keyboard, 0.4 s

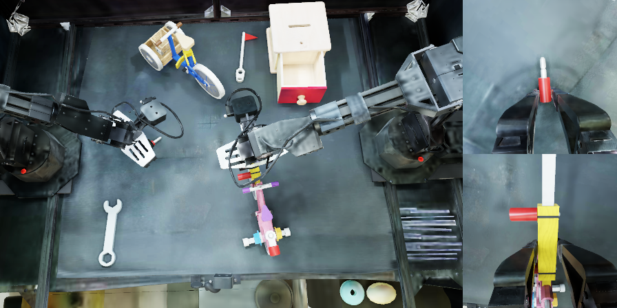R 40 802 245, -3 98 20, 97 -2 24, 21. L -232 898 308, 21 96 18, 65 0 -76, 13. Camera 914, -1 95 30, 100 1 0

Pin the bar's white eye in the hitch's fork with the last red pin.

R> a9 r6 s2 i2 q4 j2 x21 L> a1 r29 w4 k2 e1 l2 x13
